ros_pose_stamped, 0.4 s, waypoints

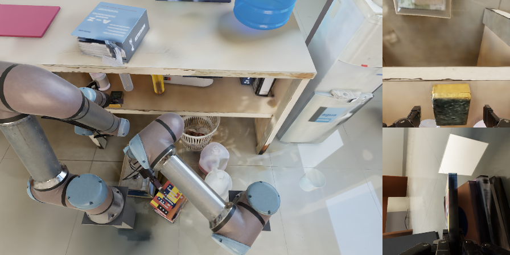R 143 108 121, -65 -63 -42, 30 29 -91, 14. L 524 385 446, 58 0 -81, 0 100 0, 87. Camera -198 -49 1362, 53 0 -85, 3 -100 2
right_pose: {position: {x: 0.1432, y: 0.1081, z: 0.1212}, orientation: {x: -0.330, y: -0.774, z: 0.497, w: 0.210}}
right_gripper: {position: 0.0137}
left_pose: {position: {x: 0.5239, y: 0.3846, z: 0.4461}, orientation: {x: 0.001, y: 0.952, z: 0.001, w: 0.307}}
left_gripper: {position: 0.0871}

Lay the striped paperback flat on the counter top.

right_pose: {position: {x: 0.1425, y: 0.0943, z: 0.1772}, orientation: {x: -0.383, y: -0.859, z: 0.309, w: 0.138}}
right_gripper: {position: 0.0004}
left_pose: {position: {x: 0.5238, y: 0.3847, z: 0.4460}, orientation: {x: 0.000, y: 0.952, z: 0.002, w: 0.307}}
left_gripper: {position: 0.0872}
